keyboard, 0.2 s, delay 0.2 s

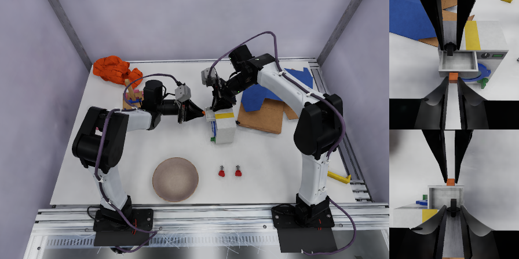R 59 704 509, -74 66 -8, -10 0 99, 17. L 8 729 499, 98 14 11, 11 -1 -99, 12. Camera 855, -2 86 50, 100 2 0

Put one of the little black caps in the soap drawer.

R> d1 f3 s2 k1 x16 L> x12
